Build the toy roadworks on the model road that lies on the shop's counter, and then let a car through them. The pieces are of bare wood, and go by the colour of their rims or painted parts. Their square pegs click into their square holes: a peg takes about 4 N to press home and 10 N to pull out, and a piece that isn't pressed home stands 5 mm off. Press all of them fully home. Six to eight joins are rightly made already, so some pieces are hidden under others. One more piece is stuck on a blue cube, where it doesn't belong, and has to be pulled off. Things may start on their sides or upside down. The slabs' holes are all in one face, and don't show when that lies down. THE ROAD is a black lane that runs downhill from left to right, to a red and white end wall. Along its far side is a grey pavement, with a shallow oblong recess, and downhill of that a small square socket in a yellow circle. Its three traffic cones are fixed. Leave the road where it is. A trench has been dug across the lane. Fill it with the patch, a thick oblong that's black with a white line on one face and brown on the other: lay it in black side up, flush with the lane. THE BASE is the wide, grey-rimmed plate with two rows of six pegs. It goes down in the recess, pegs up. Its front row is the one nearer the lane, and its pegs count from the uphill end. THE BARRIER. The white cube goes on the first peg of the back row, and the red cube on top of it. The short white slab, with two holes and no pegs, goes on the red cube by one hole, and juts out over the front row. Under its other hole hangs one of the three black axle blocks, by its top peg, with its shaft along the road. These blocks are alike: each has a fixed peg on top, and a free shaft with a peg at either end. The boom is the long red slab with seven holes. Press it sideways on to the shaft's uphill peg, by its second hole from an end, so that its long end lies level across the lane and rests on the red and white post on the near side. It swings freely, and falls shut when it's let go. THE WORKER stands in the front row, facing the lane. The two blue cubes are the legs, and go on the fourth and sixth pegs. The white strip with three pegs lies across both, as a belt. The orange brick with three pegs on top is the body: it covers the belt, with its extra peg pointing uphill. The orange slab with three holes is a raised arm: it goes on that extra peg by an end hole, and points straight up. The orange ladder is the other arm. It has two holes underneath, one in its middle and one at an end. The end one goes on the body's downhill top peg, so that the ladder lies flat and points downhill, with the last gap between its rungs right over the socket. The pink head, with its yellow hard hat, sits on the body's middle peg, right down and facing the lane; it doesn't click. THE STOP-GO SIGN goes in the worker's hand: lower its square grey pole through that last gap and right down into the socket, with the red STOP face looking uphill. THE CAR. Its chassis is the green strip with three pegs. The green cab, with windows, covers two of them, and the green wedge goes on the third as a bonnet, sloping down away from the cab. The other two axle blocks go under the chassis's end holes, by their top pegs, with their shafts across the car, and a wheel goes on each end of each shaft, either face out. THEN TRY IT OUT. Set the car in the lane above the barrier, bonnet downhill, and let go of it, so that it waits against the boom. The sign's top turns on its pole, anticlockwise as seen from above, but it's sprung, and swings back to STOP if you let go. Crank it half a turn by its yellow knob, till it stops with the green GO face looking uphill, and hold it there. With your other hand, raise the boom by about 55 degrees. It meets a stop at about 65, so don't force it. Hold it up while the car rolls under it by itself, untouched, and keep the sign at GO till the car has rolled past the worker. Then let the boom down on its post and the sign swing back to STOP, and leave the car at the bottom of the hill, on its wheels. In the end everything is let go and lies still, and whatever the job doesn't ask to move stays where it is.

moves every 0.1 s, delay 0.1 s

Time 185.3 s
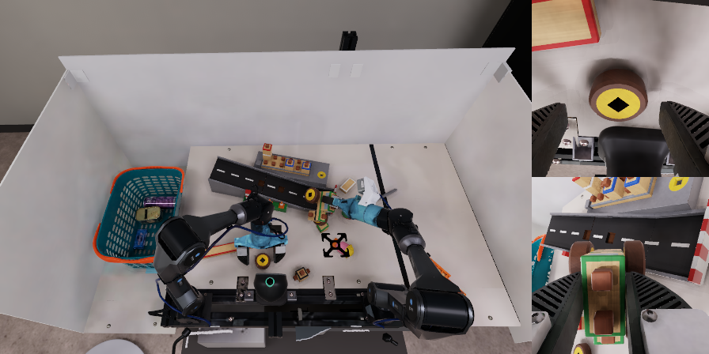C557 R544718368439554558571569512031 L492748326499596472600503507079

L505509505503499498500
L505506505502499498500
L504504506502499498500
L504503506503499498500
L504503506503499498500
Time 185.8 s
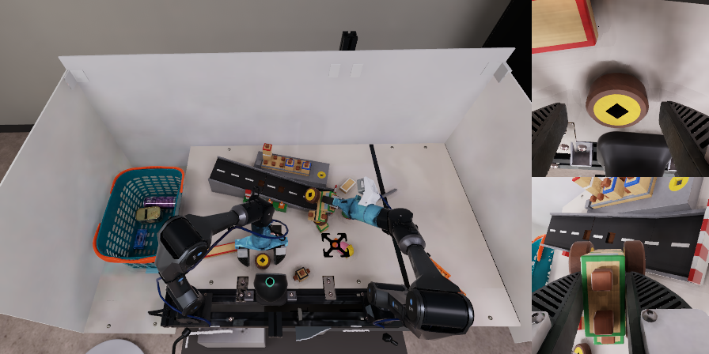C557 R544718368439554558571569512031 L492750326499596472600503506079

L504503506503499498500
L503502505
L501501503
hold
hold
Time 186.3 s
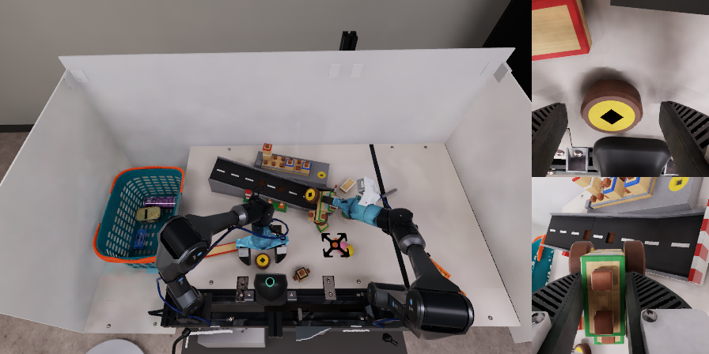C557 R544718368439554558571569512031 L493751327501597474600501507079

hold
hold
L500500501500500500460
L500500501500500500460
L500500501500500500460
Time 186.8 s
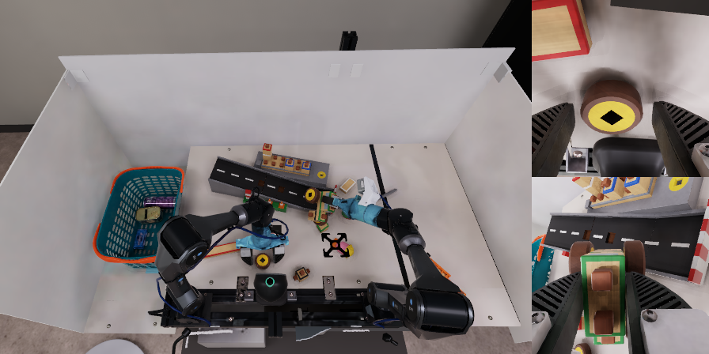C557 R544718368439554558571569512031 L493751327501597474600501507059

L500500500500500500460
L500500500500500500460
L500500500500500500460
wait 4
L501490500500500499490
L502481501501499498490
L512471503499496492490
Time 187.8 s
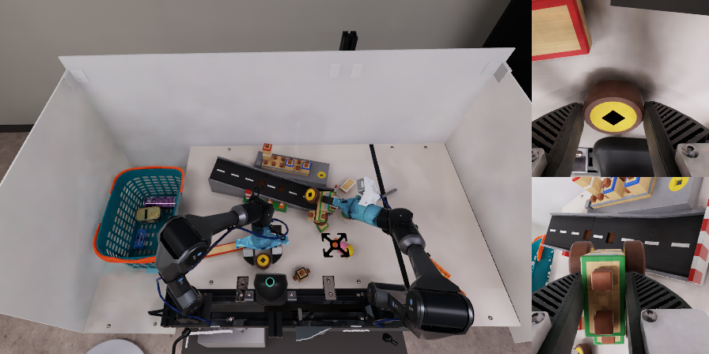C557 R544718368439554558571569512031 L493750327501597474600500507051

L521465505498493485490
L529465508496491480490
L533465510495491478490
L535466513495491478490
L535466516496491477490
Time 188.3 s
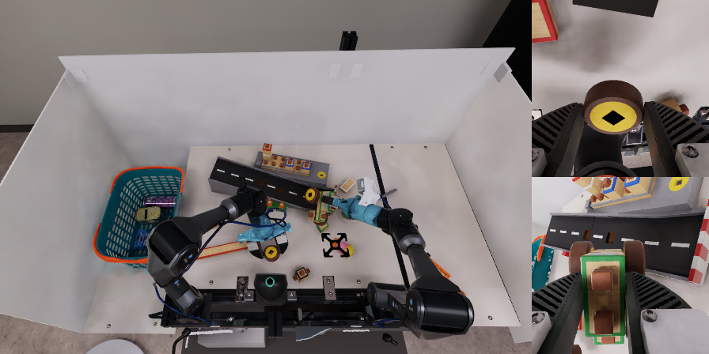C557 R544718368439554558571569512031 L501739331524593473596481518051

L525474511497494484490
L524474515499494483490
L526471520500493482490
L522475518500494484490
L523473522501493483490
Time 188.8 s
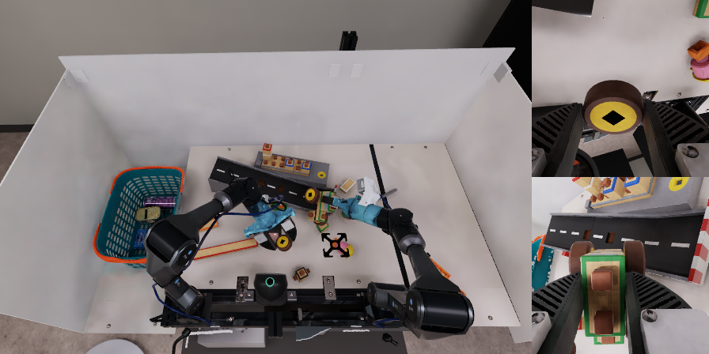C557 R544718368439554558571569512031 L511730336547584473587461529051

L524472526501493482490
L521475524501493485490
L520477525502493486490
L517481524502494487490
L516482523502494488490
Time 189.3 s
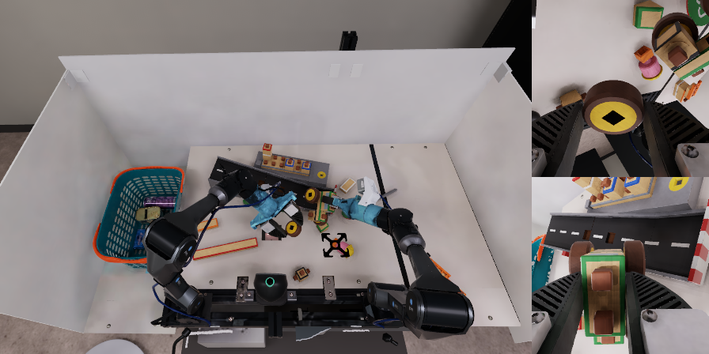C557 R544718368439554558571569512031 L518722345564574479575445536051

L515484521502495489490
L512486516501496492490
L511490513501497493490
L511493512501498494490
L510495511501498495490
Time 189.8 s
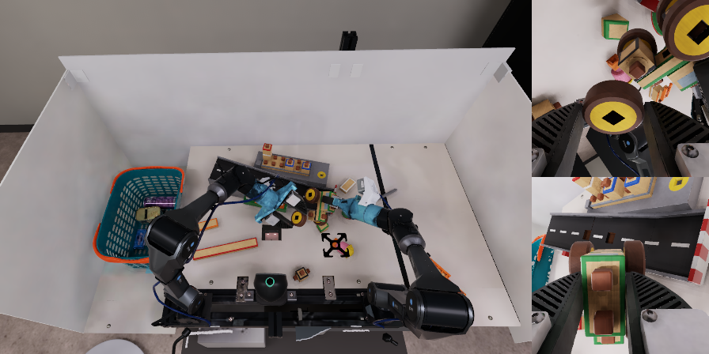C557 R544718368439554558571569512031 L522718351572567484567437540051

L510495511502498495490
L510494511502497495490
L510494511502497495490
L509495509501498496490
L506495506501499497490
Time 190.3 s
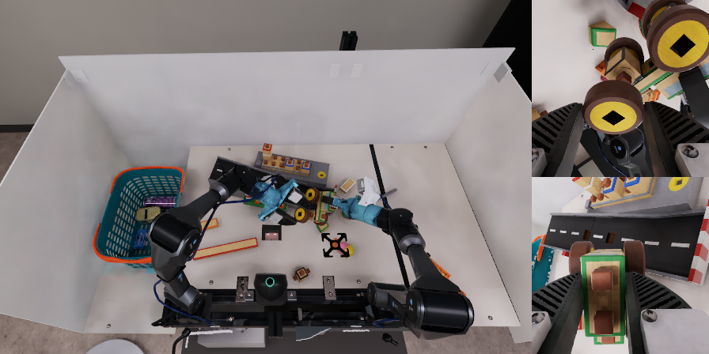C557 R544718368439554558571569512031 L525718354576564487563434541051

L505495504
L504495503
L504495503
L504495503
L503495503
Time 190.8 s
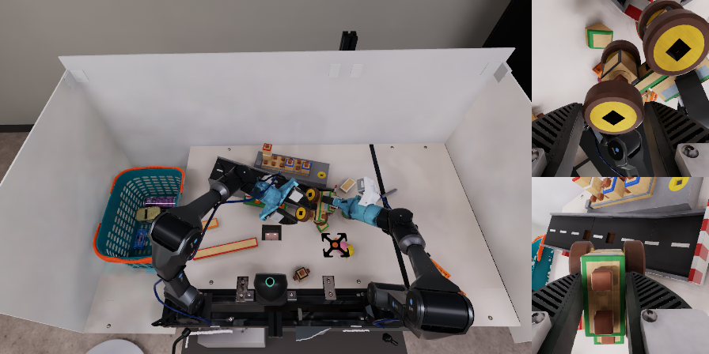C557 R544718368439554558571569512031 L525718355576563487562433541051

L502497502
hold
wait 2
L502502500
L504504500
L505506500
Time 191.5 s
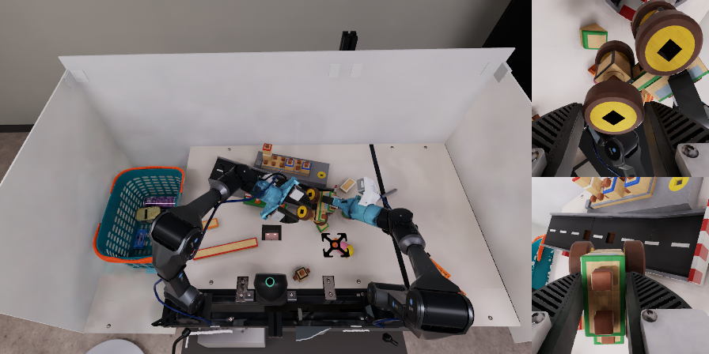C557 R544718368439554558571569512031 L526718356577562488561432541051

L506506500
L507506498
L507506498
L505504498
L503502498
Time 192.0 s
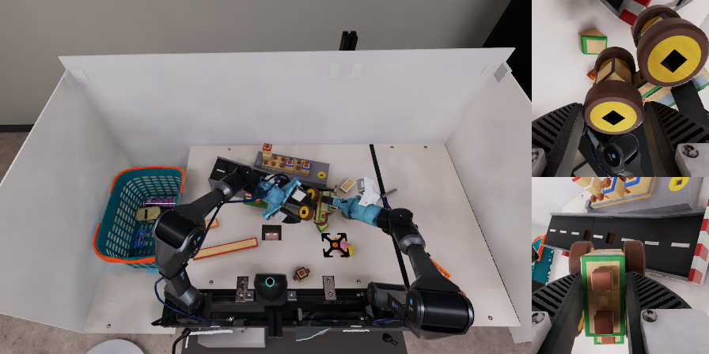C557 R544718368439554558571569512031 L528720357577563489561432541051

L502501498
L501500497
L501500498
hold
hold
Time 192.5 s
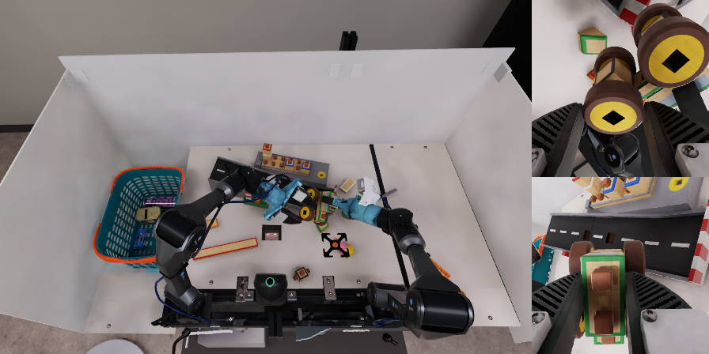C557 R544718368439554558571569512031 L529720356577562488561432541051

hold
hold
L500501499
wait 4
L501502500
L502504500
L503505500
L504506500
L503504500
L502503500
L501503499
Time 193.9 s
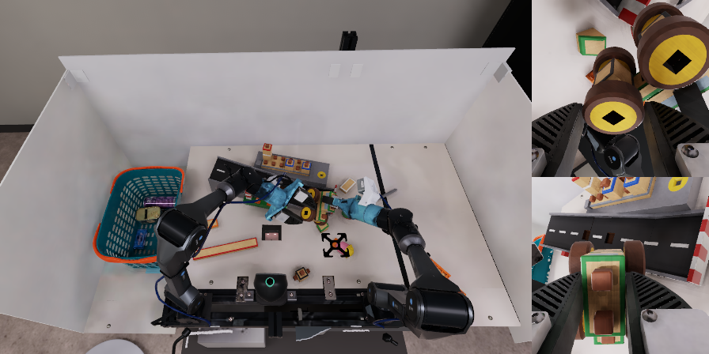C557 R545718368439554558572569512031 L530721357577562489561432541051

L501503499
L501503499
L501502499
L501502499
L501502499
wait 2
L499498500
L499498500
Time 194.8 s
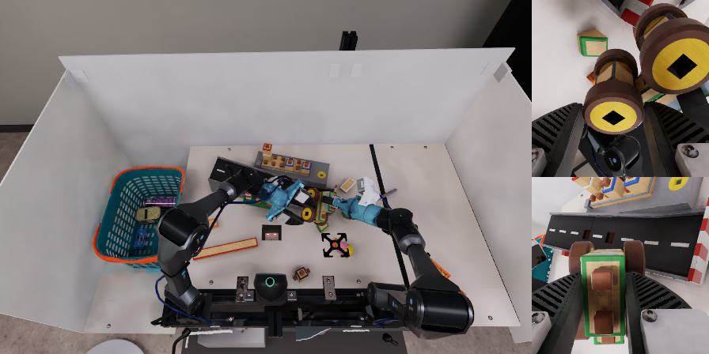C557 R544718368439554558571569512031 L530722356577563488561432541051

L499498500
L499498500
L499498500
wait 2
R497496499500499502490 L500502500
R493492498500499504490 L501505500
R490488497500498506490 L501508499499500501490
R487485496500497507490 L502511499
R484482495501496508490 L503513499
R482479494501495510490 L503516498499500502490
R480477494501495511490 L504519498498500503490
R477475492501495512490 L504521497498500503490
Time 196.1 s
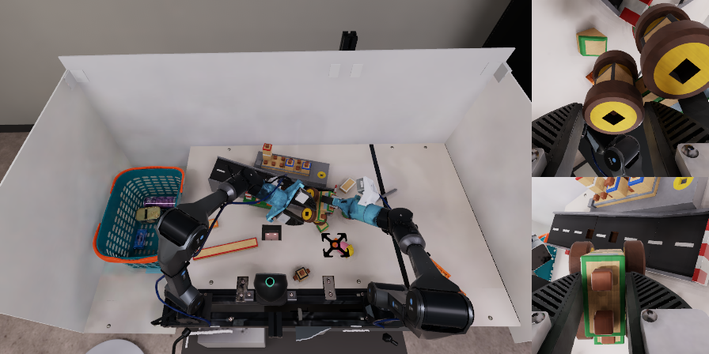C557 R544717367437553557571570513031 L531722356578562488561432541051

R478475492500495512490 L504521497498501503490
R478476492500495512490 L504521496498501503490
R484483493500496509490 L503517497498501503490
R488488495499497507490 L503513497498500502490
R491491496499498505490 L503511497
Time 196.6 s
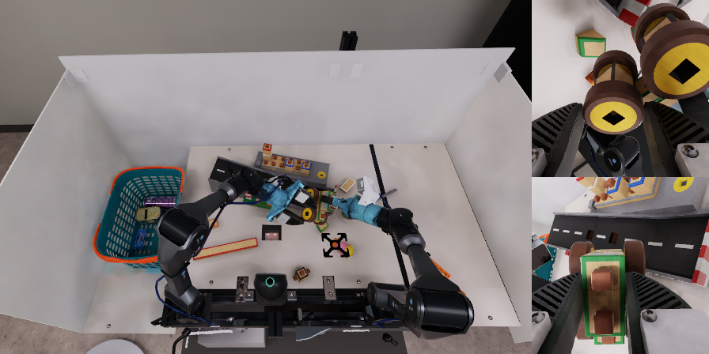C557 R544717368438553558571569513031 L531722357578562489560431540051

R491490496499498505490 L503511497
R493493496499499504490 L503510497
R495495497499499503490 L503508498498500501490
R497497498499500502490 L503507498
R499499498 L502506498
R501501499499500500490 L502504499500501500490
R502503499499501499490 L502503500
R502503499 L502503500
R502503499 L502503500
R502503499 L502503500
R501503499 L502503500
R501503499 L502503500
R502503499 L502503500
R501502499 L502502500
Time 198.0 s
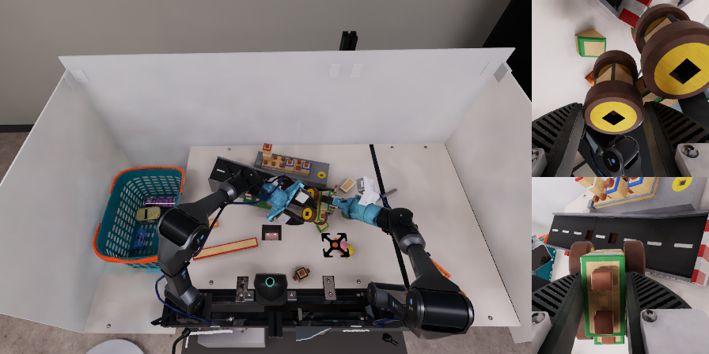C557 R544717368438553558571569512031 L531722357578562489560432541051

R501502499 L501502500
hold
hold
hold
hold
L500500500500499500519
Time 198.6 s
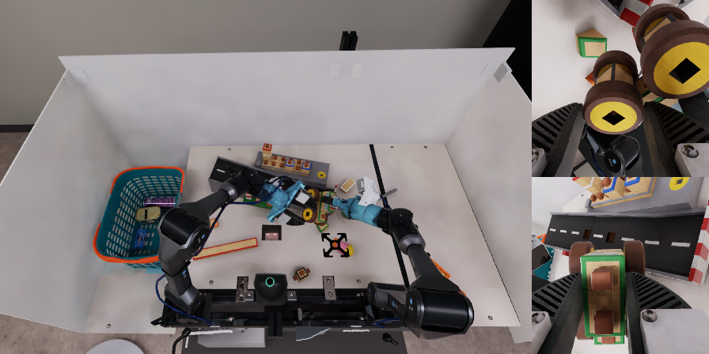C557 R544718367438554558571569512031 L531723356578562488561432541051

L500500500500499500519
L500500500500499500516
hold
hold
hold
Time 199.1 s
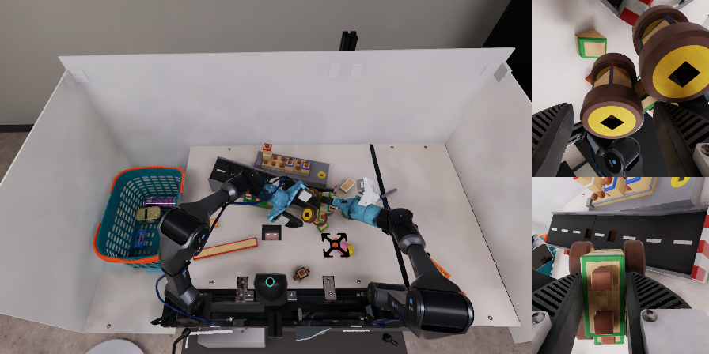C557 R544718367438553557570570511031 L532723356578562488561432541068

hold
hold
hold
L500498500
L500498500
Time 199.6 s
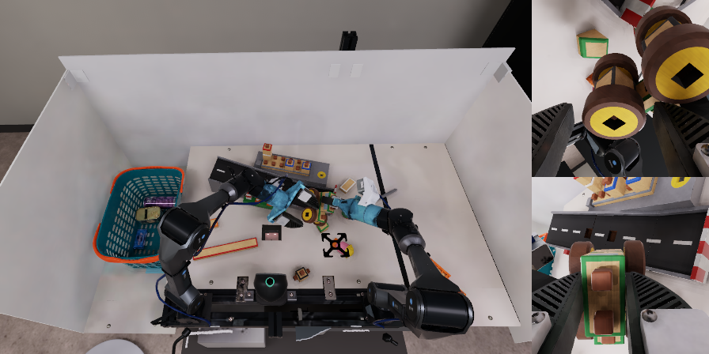C557 R544718367438553557571570512031 L531724356578562488561432541068

hold
hold
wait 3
L493494502
L485489503
L474483504503501501500
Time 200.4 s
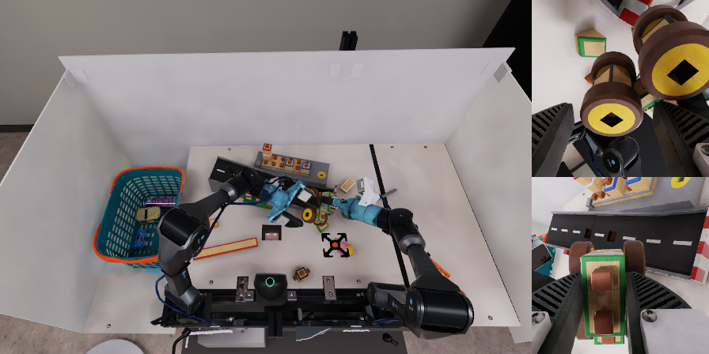C557 R544718367438553557571570512031 L531722357578562489560432542068

L465480505506502503500
L470485503506503504500
R503494502499500499490 L467488503509503506500
R506488504497500498490 L463489505512503507500
R507485505497500498490 L464488506512503507500
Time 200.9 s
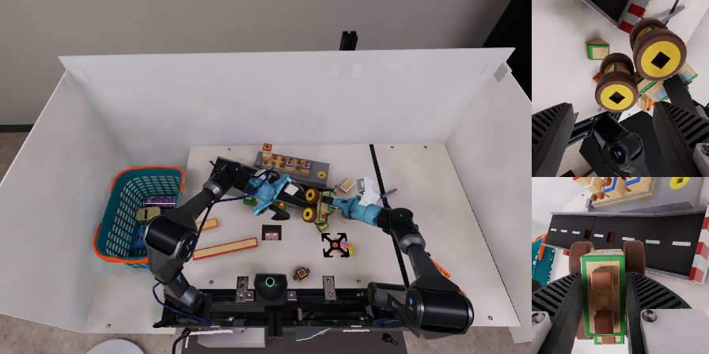C557 R545717368439554558571569511031 L519715359576565494562430535068

R516488504493502495490 L461490506514503509500
R524493504490504492490 L458493505515503511500
R524497503489504492490 L465494504513502510500
R531504503488506491490 L463496504513502511500
R536509502487508490490 L461497505513502512500
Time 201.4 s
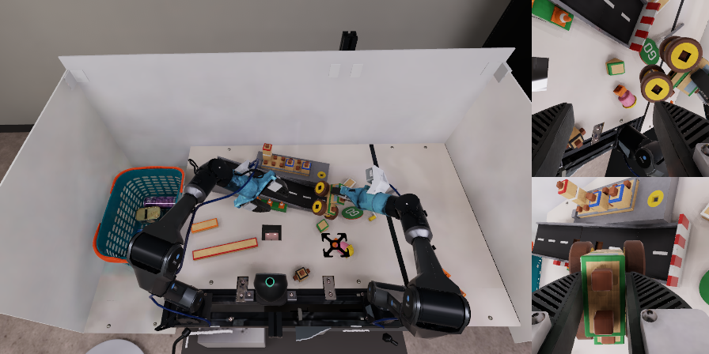C557 R553712371447563556577563502031 L505709362568573507570432521068

R532509501489507492490 L466498503511502511500
R534511501489508491490 L466498504511502512500
R538512501489510491490 L464497504512502513500
R535511500490509491490 L467498504511501512500
R538512499489510491490 L466497504511501512500
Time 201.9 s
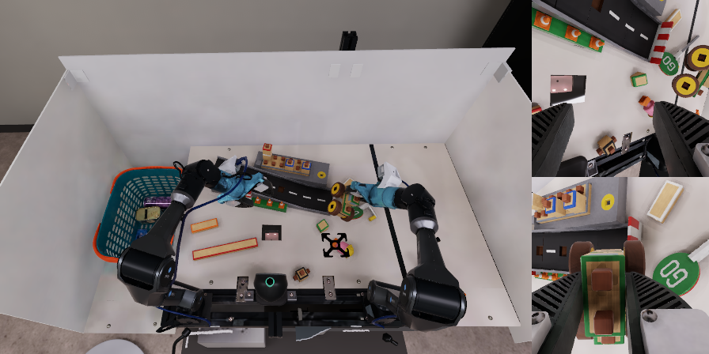C557 R567715372461576552584553485031 L491707363558580518580440510068

R541513498489510490490 L465497504511501513500
R538512498490510491490 L467497504511501512500
R541512497490510491490 L466496504511501513500
R543512495490511491490 L465496504511501514500
R540511495491510491490 L467496505510500513500
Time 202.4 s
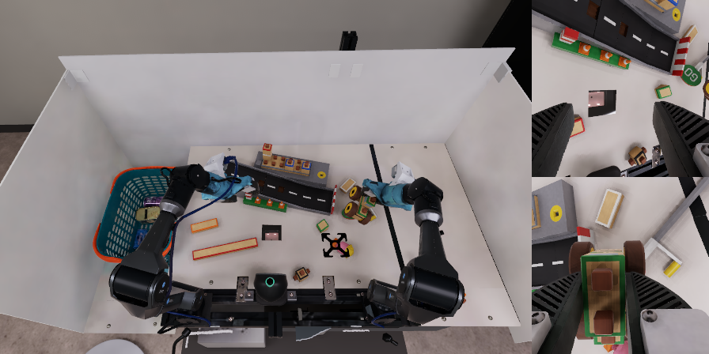C557 R582719371477586546586540468031 L479704365546583531587451501068

R542512493490511491490 L466495504510500513500
R544512492490511490490 L466494504511500514500
R542511492490511491490 L467493504511500514500
R543512490491511490490 L467492505511500514500
R544513488490511490490 L467490506511500514500
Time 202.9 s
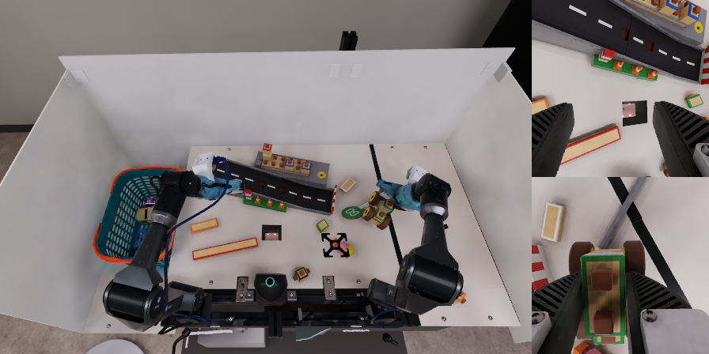C557 R597724369494593537584525452031 L467701365532584543594467495068

R544512488491511490490 L468490507511500513500
R543512488491510491490 L469489507511500514500
R539512488492509491490 L471489506510499513500
R534511490493507492490 L474490505509499512500
R529509492495506493490 L477491505508500510500
